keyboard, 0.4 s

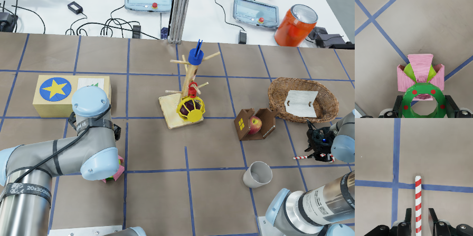R 686 904 406, 0 100 0, -14 0 99, 25. L -123 785 308, 1 100 0, 55 0 84, 56. Camera 954, 12 86 50, 99 -14 0

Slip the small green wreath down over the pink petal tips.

L> a2 f8 w4 x41
